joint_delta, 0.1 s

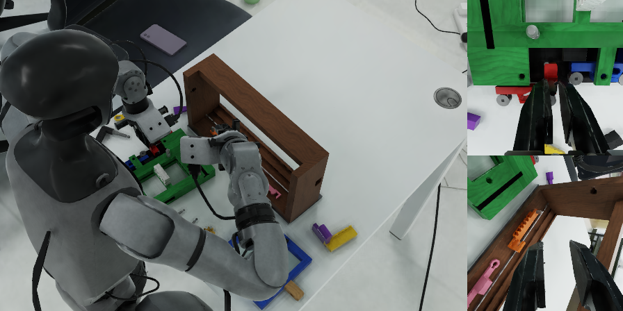R joints -40 -52 39 -26 -23 3 45, 279 -14 144, 38 68 -63, 45 46 77, 24. L joints -59 73 -73 -25 -13 37 -51, 215 136 35, -3 -25 -97, -98 18 -1, 9. Camera -168 -475 1054, 40 38 -84, 69 -72 0

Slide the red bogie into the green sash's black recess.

R500500500500500500500501 L500502503502497495495497
